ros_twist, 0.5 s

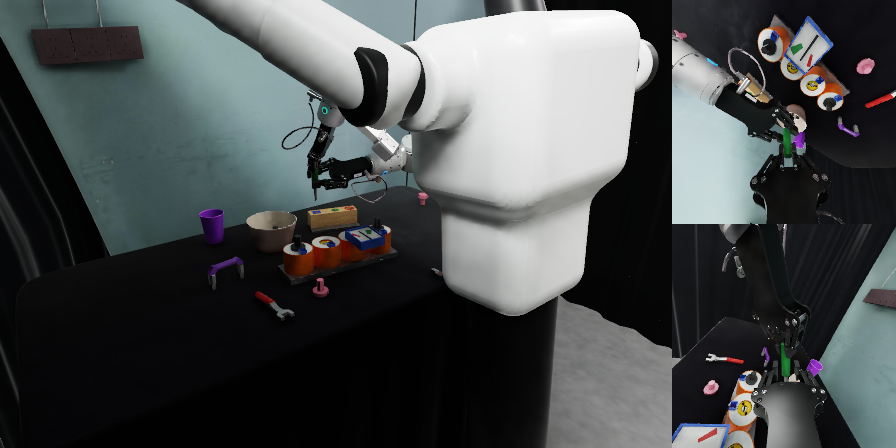R 476 65 213, 14 98 -12, 92 -8 39, 30. L 460 73 250, 57 0 -82, -53 77 -36, 15. Camera -438 532 525, 80 -46 -39, -50 -87 -1

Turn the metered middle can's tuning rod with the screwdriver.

right_twist: {linear: {x: 0.000, y: -0.001, z: 0.000}, angular: {x: 0.00, y: 0.00, z: 0.00}}
right_gripper: {position: 0.000}
left_twist: {linear: {x: 0.001, y: 0.000, z: 0.001}, angular: {x: 0.00, y: -0.01, z: 0.00}}
left_gripper: {position: 0.000}
